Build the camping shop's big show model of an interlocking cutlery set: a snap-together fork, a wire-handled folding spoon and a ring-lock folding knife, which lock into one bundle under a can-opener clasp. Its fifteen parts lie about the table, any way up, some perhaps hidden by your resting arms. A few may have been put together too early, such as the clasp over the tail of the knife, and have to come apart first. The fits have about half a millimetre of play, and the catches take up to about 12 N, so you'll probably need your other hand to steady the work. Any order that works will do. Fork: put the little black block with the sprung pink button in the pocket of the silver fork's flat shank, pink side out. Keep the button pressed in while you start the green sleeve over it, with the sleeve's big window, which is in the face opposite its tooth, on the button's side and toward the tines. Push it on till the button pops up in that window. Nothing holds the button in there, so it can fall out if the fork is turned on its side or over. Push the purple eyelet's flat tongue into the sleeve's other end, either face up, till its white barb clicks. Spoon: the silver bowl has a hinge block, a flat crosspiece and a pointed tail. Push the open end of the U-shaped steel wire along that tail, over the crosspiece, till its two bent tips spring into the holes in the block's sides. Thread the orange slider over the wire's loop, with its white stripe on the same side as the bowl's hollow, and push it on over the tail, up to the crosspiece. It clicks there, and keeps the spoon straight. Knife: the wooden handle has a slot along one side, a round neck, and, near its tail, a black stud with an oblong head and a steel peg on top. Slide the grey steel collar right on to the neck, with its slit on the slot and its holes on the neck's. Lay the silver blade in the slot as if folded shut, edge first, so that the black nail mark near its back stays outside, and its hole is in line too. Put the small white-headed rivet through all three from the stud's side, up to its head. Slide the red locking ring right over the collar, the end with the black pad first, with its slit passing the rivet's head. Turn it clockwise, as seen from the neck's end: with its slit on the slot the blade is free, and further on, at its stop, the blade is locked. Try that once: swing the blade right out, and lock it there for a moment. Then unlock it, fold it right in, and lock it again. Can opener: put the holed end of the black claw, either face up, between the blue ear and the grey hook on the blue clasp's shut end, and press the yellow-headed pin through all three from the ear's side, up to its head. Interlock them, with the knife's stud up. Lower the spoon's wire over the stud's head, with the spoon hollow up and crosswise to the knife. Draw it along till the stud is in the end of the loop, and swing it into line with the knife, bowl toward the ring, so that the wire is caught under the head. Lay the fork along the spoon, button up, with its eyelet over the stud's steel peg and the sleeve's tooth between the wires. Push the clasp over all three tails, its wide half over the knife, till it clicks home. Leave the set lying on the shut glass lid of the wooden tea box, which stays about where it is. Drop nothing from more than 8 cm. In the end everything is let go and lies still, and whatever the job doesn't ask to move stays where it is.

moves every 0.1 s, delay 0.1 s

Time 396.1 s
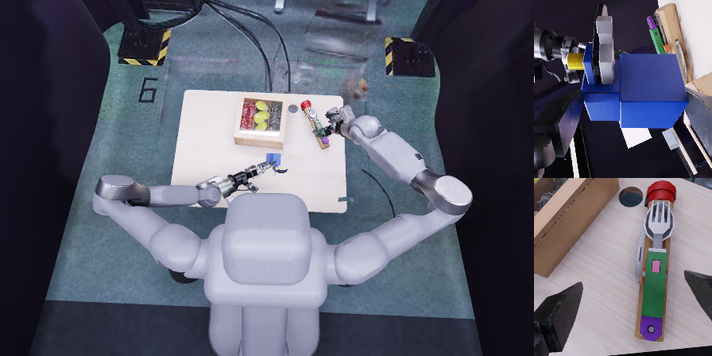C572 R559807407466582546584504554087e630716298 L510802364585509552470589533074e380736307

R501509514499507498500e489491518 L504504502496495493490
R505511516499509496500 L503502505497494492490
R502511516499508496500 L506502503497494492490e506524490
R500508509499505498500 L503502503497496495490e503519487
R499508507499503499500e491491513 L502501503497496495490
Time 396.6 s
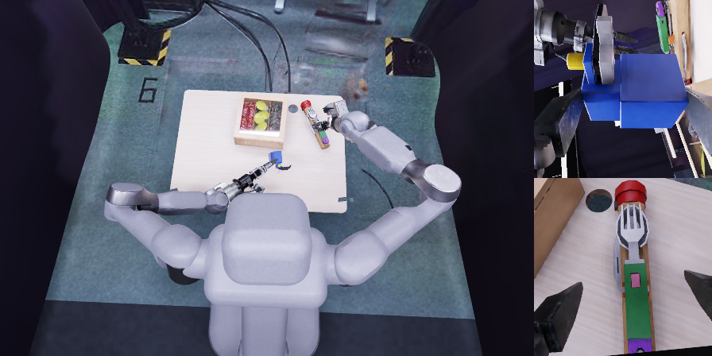C572 R560812414477584549591501541087e625715306 L512803365579502561479595524074e383747304

R499508506499502499500e491488513 L502501503498496495490
R501507506500502498500 L503502501498497496490
R501505505 L502501501499498497490
R499506503 L502500502499498496490e502514488
R499506503500501499500e492490510 L502501502499497496490e502515485
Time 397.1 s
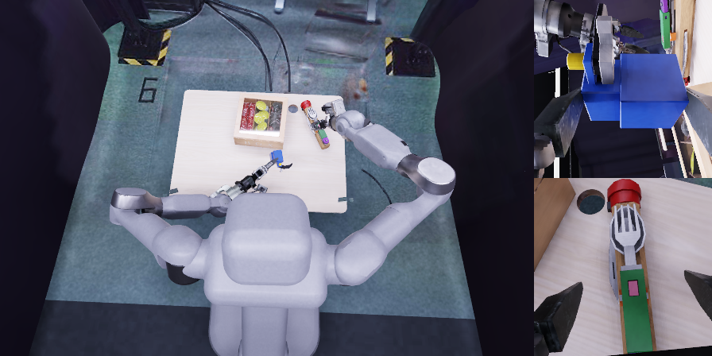C572 R560815417480585549593500537087e622713311 L513804366576498565486597519074e385753301

R498507503499502499500e490488511 L501501502498497497490
R500504504 L501500501499498497490
R501501504
R501501502 Le500504494
Le499503495
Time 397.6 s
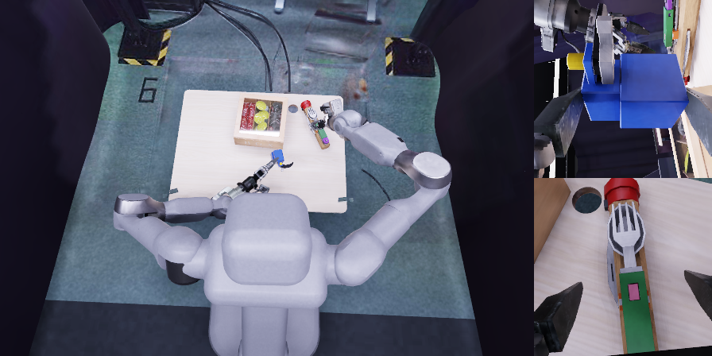C572 R560817418482585549593500536087e619711314 L514804367574497567489598517074e386757298

hold
hold
hold
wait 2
R499506503500500500469
R497512507500500500469
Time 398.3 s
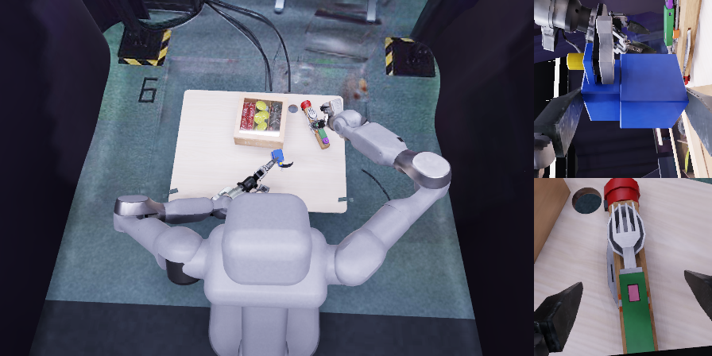C572 R560818419482585549593500536083e619711315 L513804367574496567489598517074e385758297

R496517508500501500476
R497517508500501500492
R497519508e485502513
R497518509e484501514
R498516508
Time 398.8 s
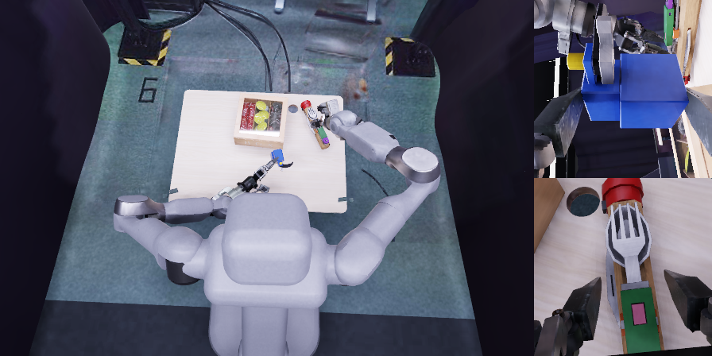C572 R557825423481585549594500535056e614714319 L513804367574496567489598517074e385758297

R499512507
R499511504
R499509504
R499508504
R499508503
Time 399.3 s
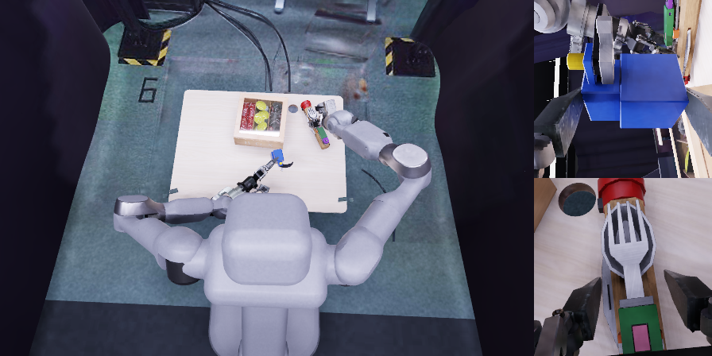C572 R557831426482585549594500535056e610716323 L513804367574496567489598517074e385758297

R499507503e492498506
R499506503e491497507
R500505503
R500502502
hold
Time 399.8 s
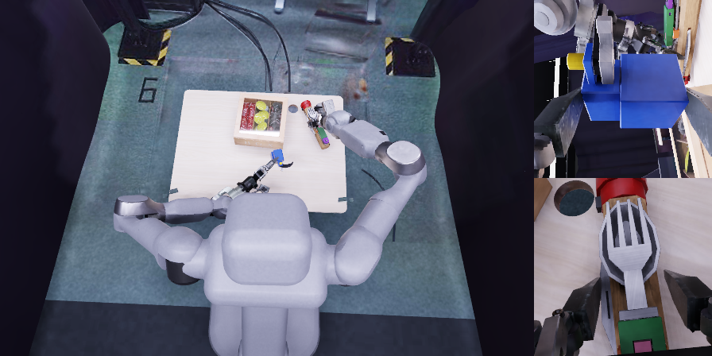C572 R556833427482585549594500535056e607716325 L513804367574496567489598517074e385758297

hold
hold
R500501500499500500460
R500501500499500500460
R501500500500500500460
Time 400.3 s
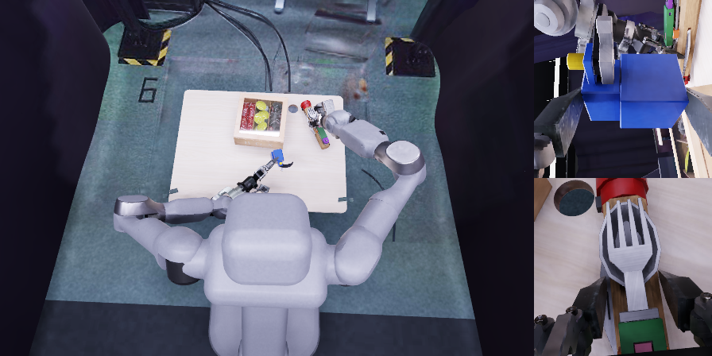C572 R556834428482585549594500535040e606716325 L513804367574496567489598517074e385758297

R500500499500500500461
R500500499500500500460
R500500499500500500460
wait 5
R501488500 L505500497498503499490
R501476500 L510500494497506498490
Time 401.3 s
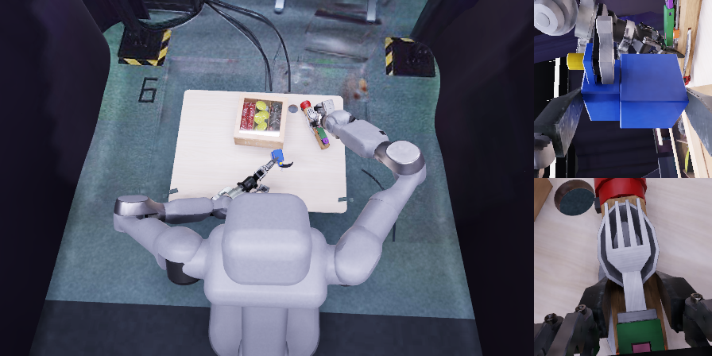C572 R556833427482586548594500535040e607716325 L514804367574497567489598517074e385758297

R497464502501503500490 L510499495497507498490
R491457504503506500490 L509500495497506498490
R486459503503505501490 L507500496497505498490e500502497
R479465497502506501490 L508501495497505498490e501503497
R475470493502508500490 L507500497498505498490
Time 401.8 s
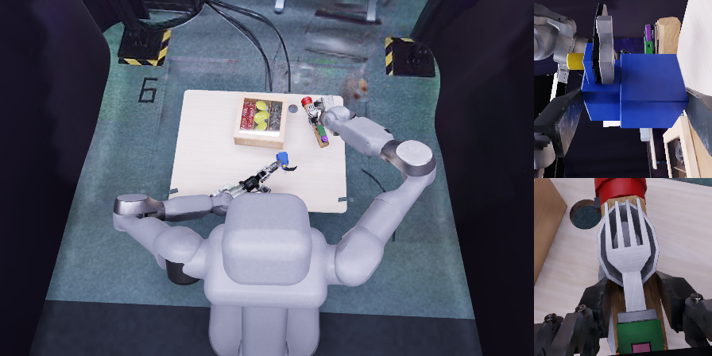C572 R554820425487586550596499527040e610709323 L519804363581497558495599512074e385757298

R468472491503508500490 L508499497498505498490
R465474491503508501490 L510498498498505497490
R464476489503508501490e488492509 L511499497497505497490
R465477489502508500490e486494510 L510500498497505498490
R468480490502506499490 L507499501498504498490
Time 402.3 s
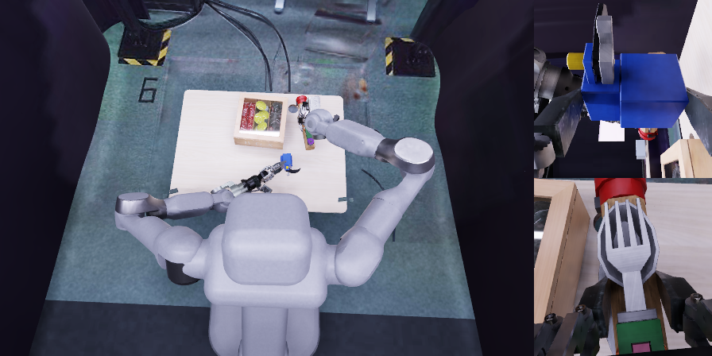C572 R540810417498585552600497508040e607707326 L523804361587496549500600508074e387758299

R472483493503505500490 L505499504499503499490
R477488494502505501490 L504500505499503499490
R481490496501504501490 L503500504
R484490498501503500490 L502500504499501499490
R488491499 L502499503
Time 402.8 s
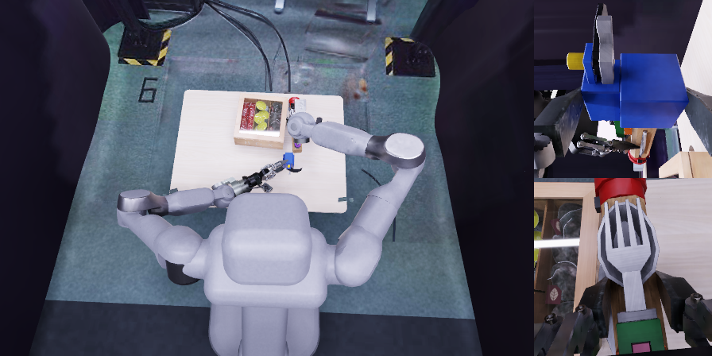C572 R531806414504585553600496500040e601706329 L525804363589496546502600506074e388758301

R490492500502502501490 L502498504
R492493501502503501490 L502498504
R491493501 L502498504
R491494500501501500490 L501499504
R492493501 L501499503
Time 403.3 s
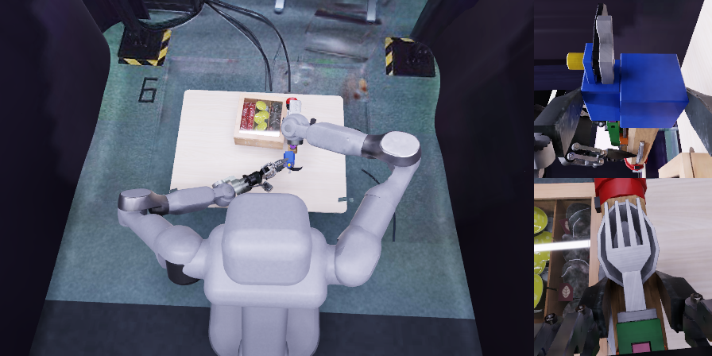C572 R528804412505584554600496496040e599707331 L525804364589495545502600506074e388758302

R493494502 L501499503
R494494502501501501490e499504501 L501499502
R496494502e499505501 L501499503
R496495503 L501499502
R498495503 L502498501
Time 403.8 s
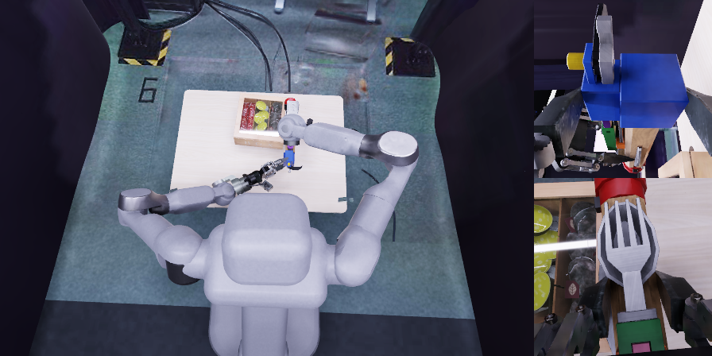C572 R526804411506584554600496496040e598708331 L525804365589495545502600506074e389758302

R499495504 L502499501
R499495504 L502499501
R499495504
R499495504
R499495504
R499496503
R500497503
R500498502
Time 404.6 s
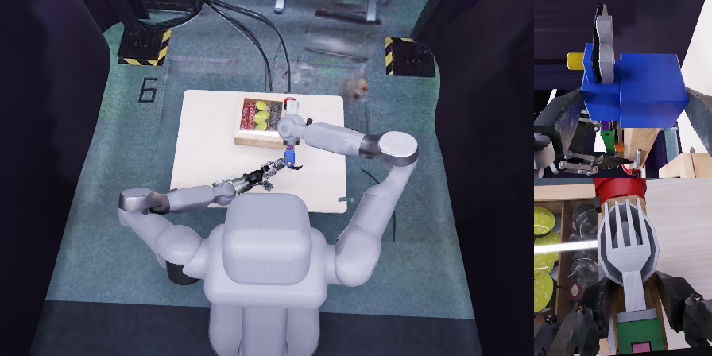C572 R525803412505584554600496495040e598708331 L525803365589495545502600506074e389758302

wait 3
L500499502
L501499503499499500490
L501499503
L501499501
L501499501
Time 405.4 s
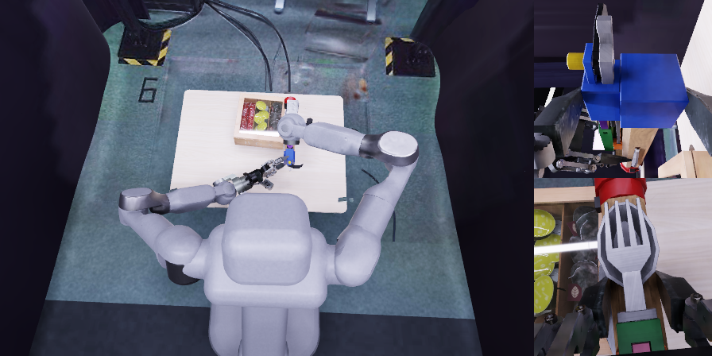C572 R526803412505584554600497495040e598708331 L525803366588496547502600505074e389758303

L501499502
L500500502
L500500502
L500500502
L500500502
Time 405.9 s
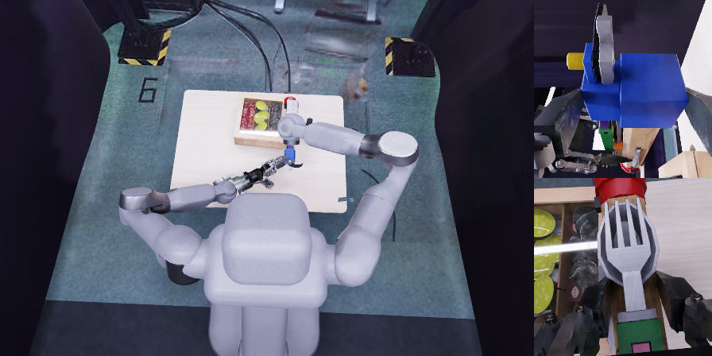C572 R526803412505584554600497495040e598708331 L526803367588496546502600505074e389758303

hold
hold
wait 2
L500500504
L500500508
L500499510
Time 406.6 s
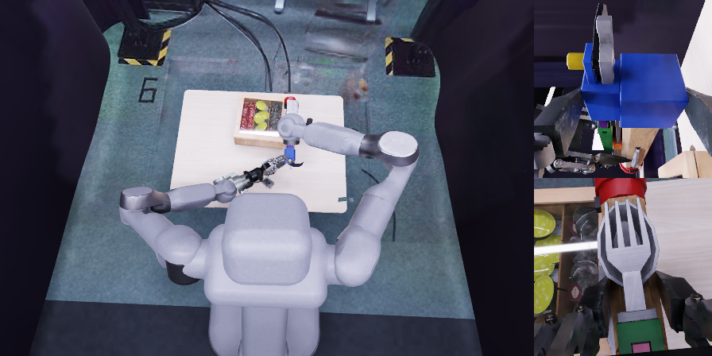C572 R525803412505584554600497495040e598708331 L526803369589496546502600505074e390758303

L500499510
L500499508
L500500506
L500500505
L500500505
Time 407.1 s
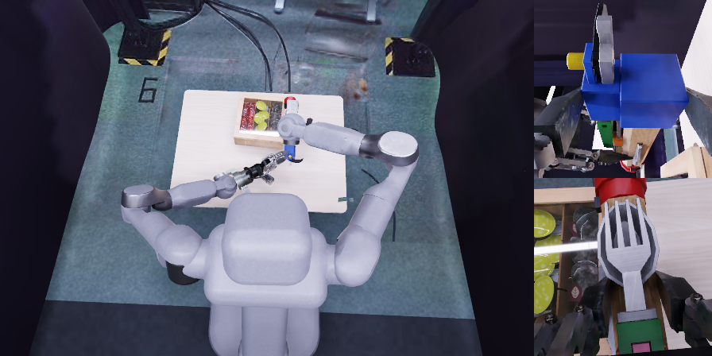C572 R525803412505584554600497495040e598708331 L526803373589496546502600505074e391758305

R500502498 L499499507
R499503496 L498499508
R499503496 L498499507
R500504496 L498499506
R499504496 L498499507
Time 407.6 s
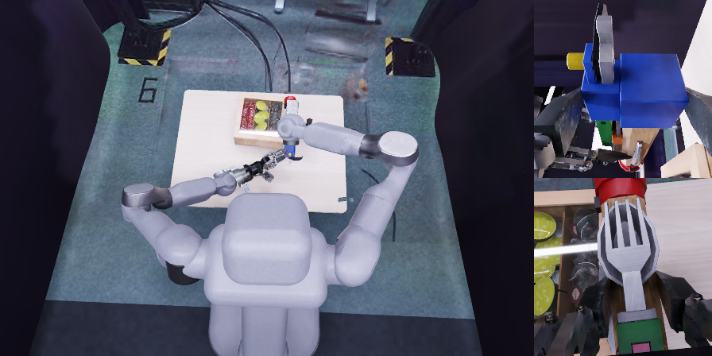C572 R525802413506583555600497495040e598708331 L526802375589496546503600504074e391757306

R499504495 L498499509
R499504495 L498498510
R498504495 L497498511
R497504495 L496498513
R497504494 L496498513
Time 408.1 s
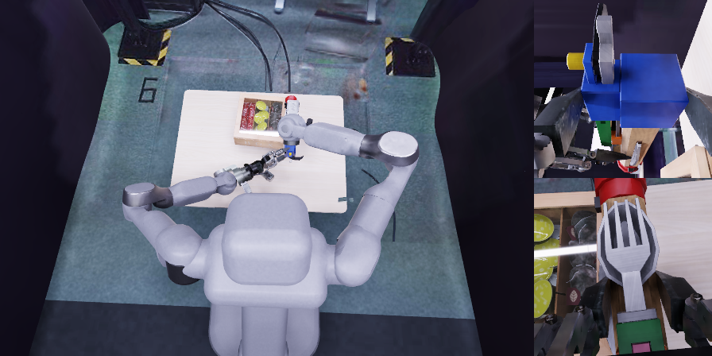C572 R526802413506583556600496494040e598708331 L526803375589496545503600504074e392757306

R496504493 L496498512501497500490
R494507490 L494496515502497500490
R493509487497498500490 L492495518502496501490
R496508490497499499490 L493495512502497501490
R497508491497499500490 L494494511
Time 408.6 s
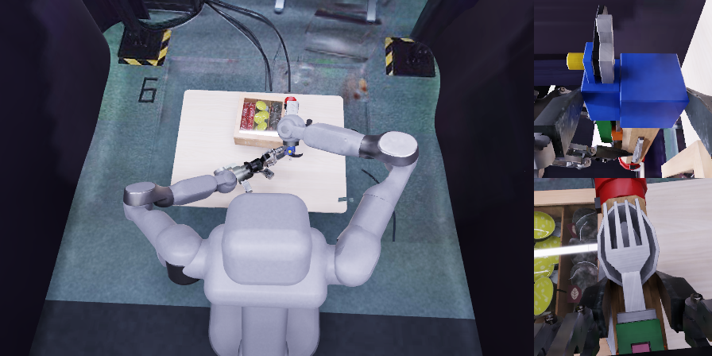C572 R526803412506583555600496494040e598708331 L526803378589496546502600505074e392758307

R496507491 L494495511
R497505493 L496496508501498500490
R498504495 L497497506
R498503496499499500490 L497497504501499499490
R499502498 L498499502
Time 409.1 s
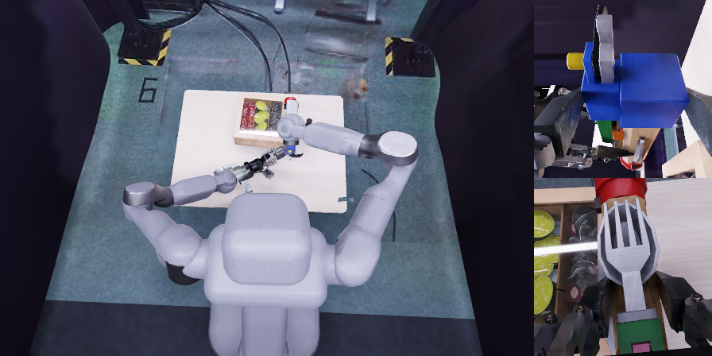C572 R526803412506583555600496495040e598708332 L526802378589496546502600505074e392758307

R500501499 L499500501
R500500500500500500490 L500500499500500500490
R501499501 L500500498
Le499503495
Le499503495
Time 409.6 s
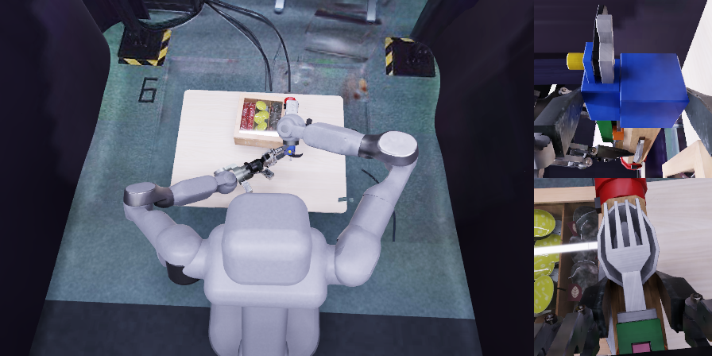C572 R525803412506584555600496495040e598708332 L526803378588495546503600505074e392758307

hold
hold
hold
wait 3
L500500500500500500514
L500500500500500500514
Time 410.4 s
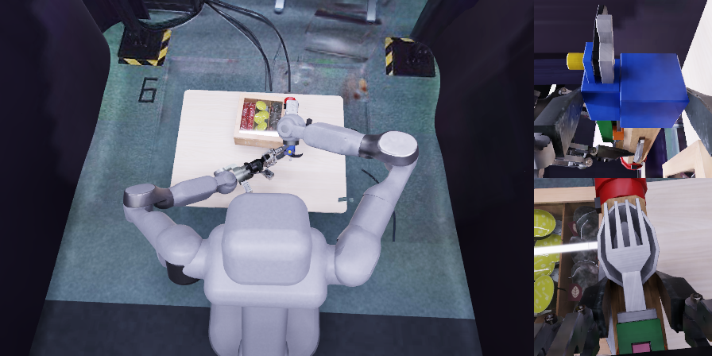C572 R525803412506584555600496495040e598708331 L526802378588495546503600505074e392759306

L500500500500500500513
L500501500500500500505
hold
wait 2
R497488497500496500490 L489502494
R494476493499491500490 L478503488
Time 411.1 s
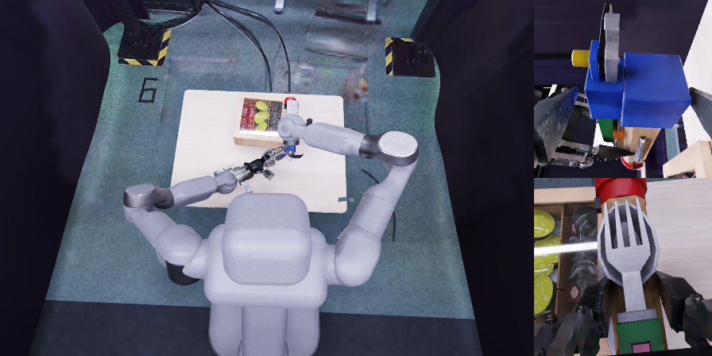C572 R525802411505584554600496497040e598706331 L525802377588494546503600506087e390758304

R484470499499488501490 L470505483
R475471507500488501490 L471504480
R472473509500488501490 L471504480
R469480513500488501490e489496506 L490503491
R468486518500488501490e484498508 L509501502
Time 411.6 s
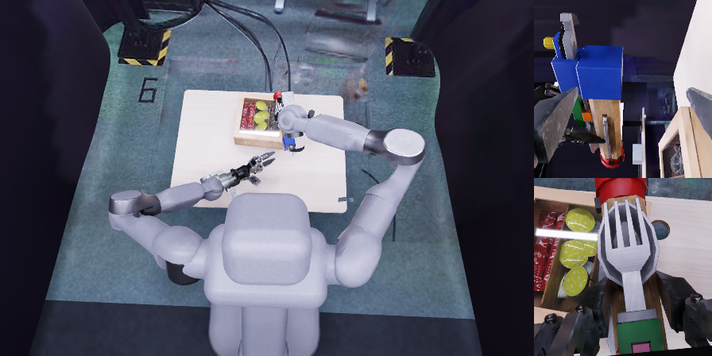C572 R516790413494585553598496517040e598701331 L511803371588495547503600505087e384754299

R466491518499489502490 L518498508e509510504
R480495511499493501490 L509498508e505507501
R481499514500493500490 L506499506
R475504518499490500490e476492509 L508501505
R468507520498488501490e468490511 L511499506
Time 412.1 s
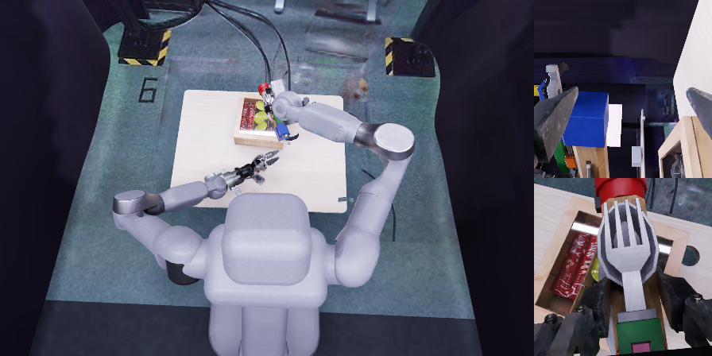C572 R503788420483585550594498535040e591700335 L517803372589495546503600505087e386756300

R484504514500493500490 L506499506
R490510516500494500490 L502499505
R484520517499490500490e475500507 L501500504
R480527518498489500490e467502509 L502500503
R490517512500494499490 L502500502
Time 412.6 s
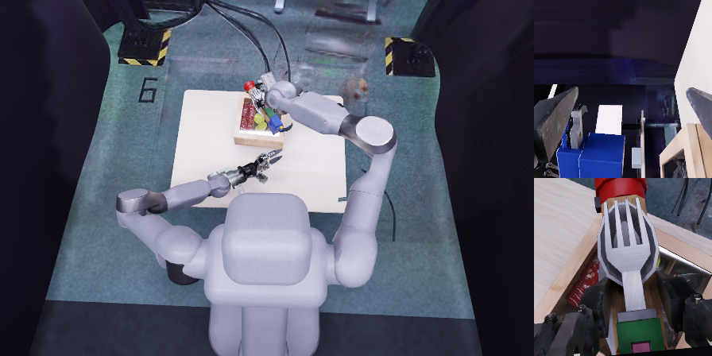C572 R492794428473586544585500552040e579699339 L519803373589495546503600505087e388757301

R498518510500497500490 L500500502
R498523506500495500490 L500500502
R498525504499496500490e484505503
R497521503499497500490e485501503
R499515505500497500490
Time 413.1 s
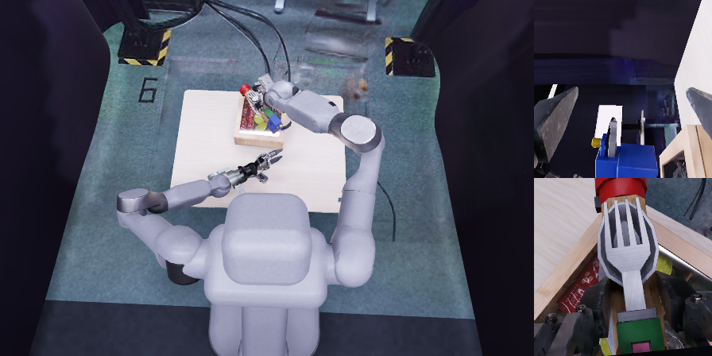C572 R489803431469586541580500560040e572701341 L520803374589495546503600505087e388758301

R500509505
R501509502
R498509500
R498509499e493499501
R499508499e493498501
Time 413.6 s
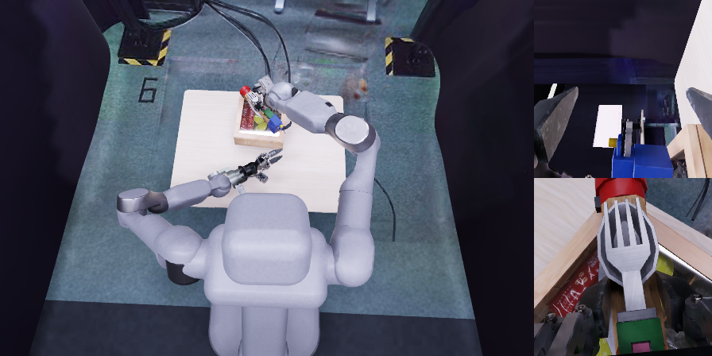C572 R489808433469586540579500561040e569703342 L520803374589495546503600505087e388758301

R500506500
R500503501
R499504500
R498505499
R498504500
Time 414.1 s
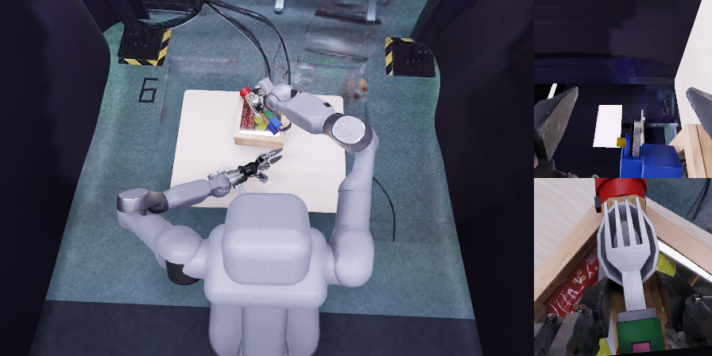C572 R490811433469586540579500561040e567703342 L520803374588495546503600505087e388758301

R499502500
hold
hold
R499503499499500500490
R499505499
R498504498
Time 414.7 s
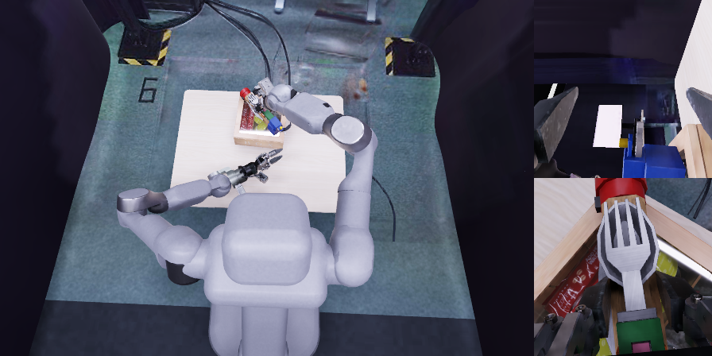C572 R489811433469586540579500561040e567703342 L520803374588495546503600505087e388758301

R496503497
R496502496
R495502495
R496502496
R497502497
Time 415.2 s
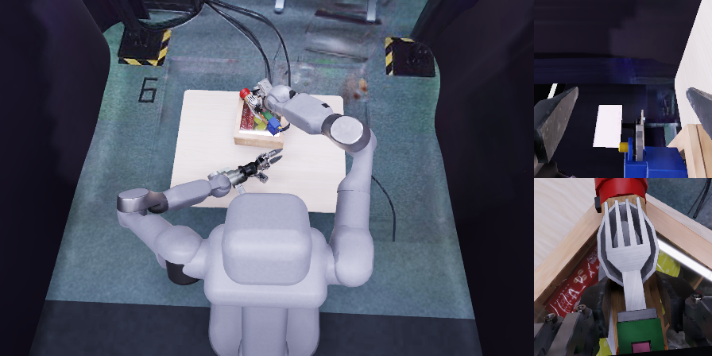C572 R489812432469586540579500561040e566704342 L520803374588495546503600505087e388758301

R497502497
R497502497
R497502497
R497502497
R497502497
R497501497
R498501497
R498501498
R499501498
R499501498
R499501498
R499501498
R499501498
R499501498
R499501498
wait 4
R500501500500500499514
R500501500500500499513
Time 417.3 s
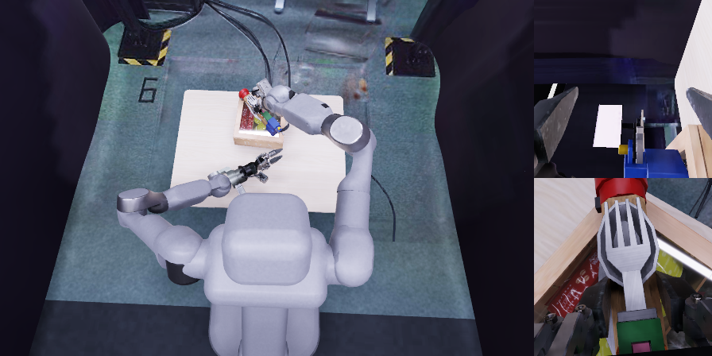C572 R488812432469586540579500561040e566704342 L520803374588495546503600505087e388758301

R501501500500500500512
R505500503500500500505
R506500504
R506500505
R506500505
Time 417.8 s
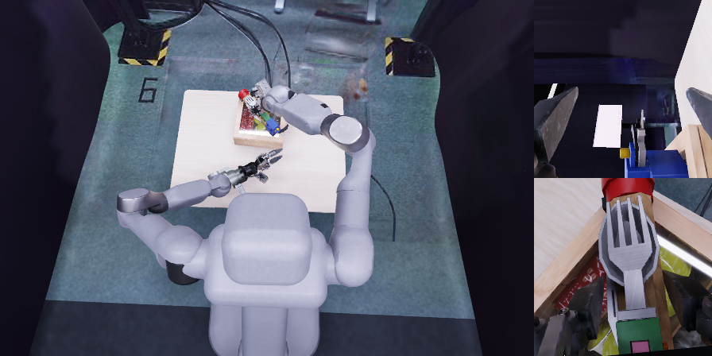C572 R486812431468586538579502562052e566703342 L520803374588495546503600505087e388758301

R506500504
R510489499
R514478494
R519461489
R521453484
R515456473
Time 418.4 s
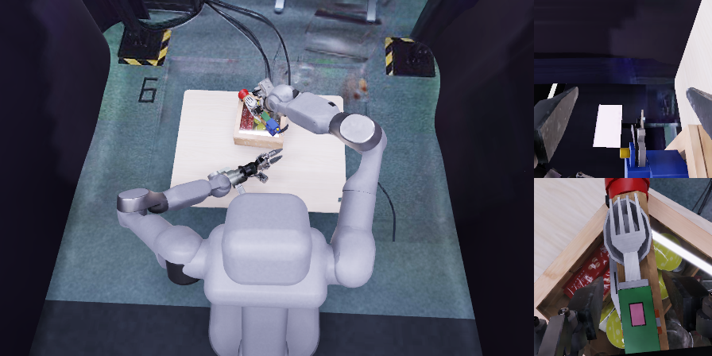C572 R490803425468587538579502562052e573696340 L520803374588495546503600505087e388758301

R508464462
R502479468
R502488484e503479493
R504494494e496481496
R506496497
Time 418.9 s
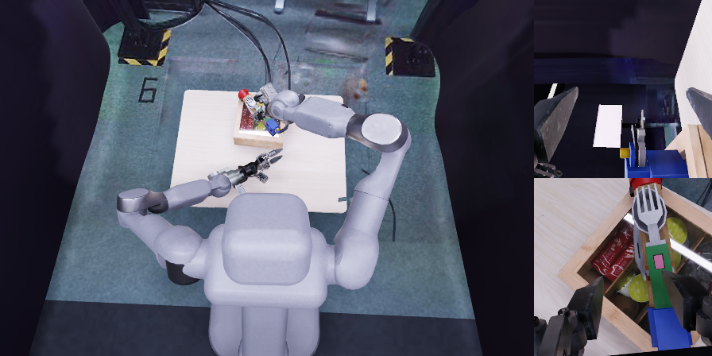C572 R491790411467586538579503562052e582684335 L520803374588495546503600505087e388758301

R505497498
R505497498
R505496499e497487496
R505496499e495486496
R505497502
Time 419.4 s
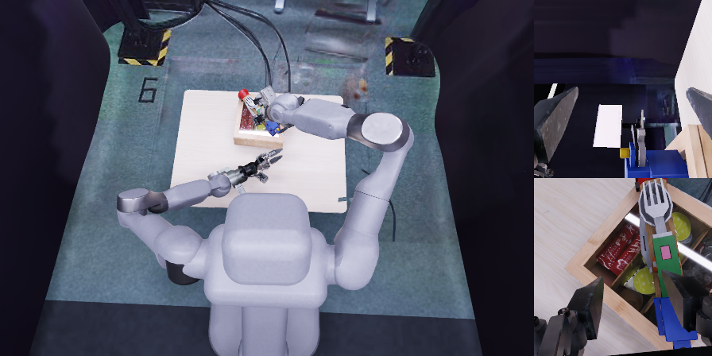C572 R490789407467587538579502562052e581680334 L520803374588495546503600505087e388758301

R505499504
R505499505
R505499505
R505499505
R505499505
R505499505
R504499504
R503499504
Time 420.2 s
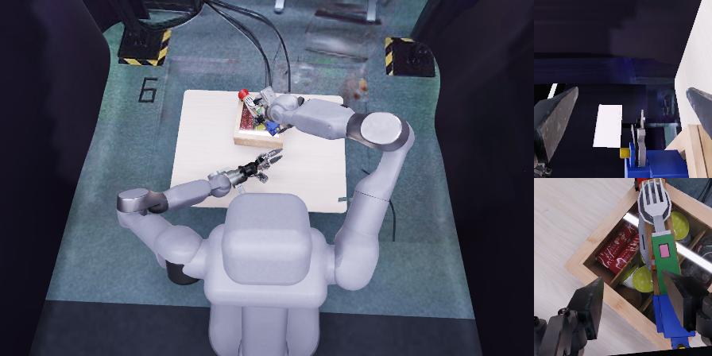C572 R491789407468587539579501562052e580678333 L520803374588495546503600505087e388758301

R502499503
R501500502
hold
hold
hold
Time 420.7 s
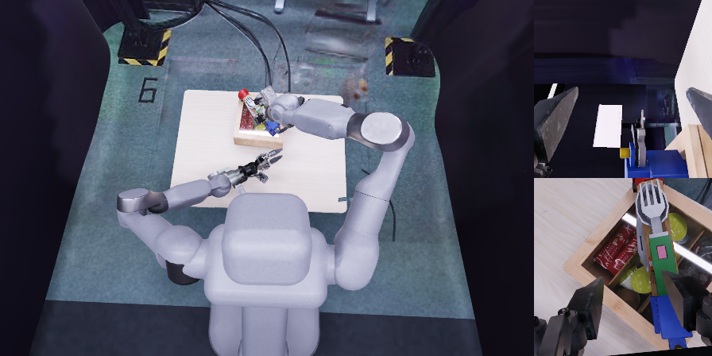C572 R491789408468586539579501562052e581678333 L520803374588495546503600505087e388758301

hold
hold
hold
hold
hold
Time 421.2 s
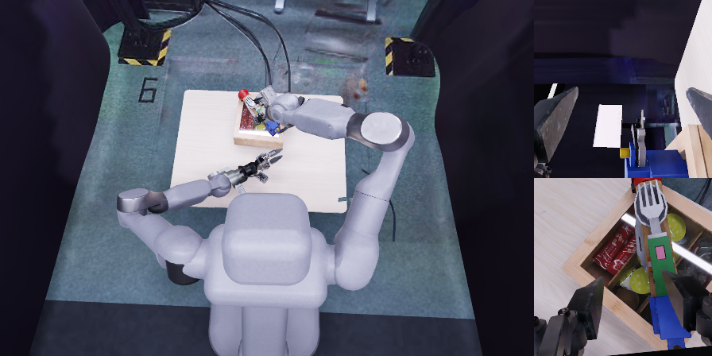C572 R492789408469586539579501561052e580678333 L520803374588495546503600505087e388758301

hold
hold
hold
hold
hold
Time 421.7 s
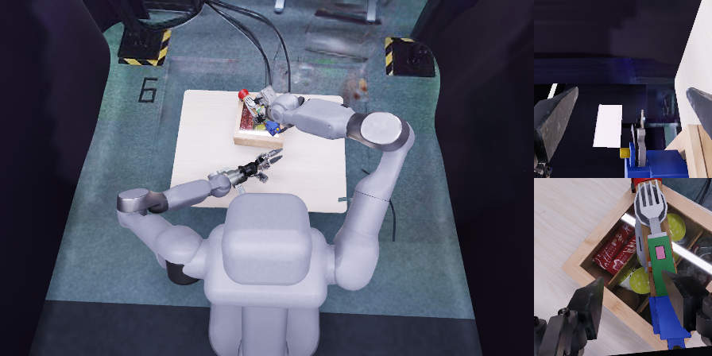C572 R492789408469586539579501561052e580678333 L520803374588495546503600505087e388758301

done
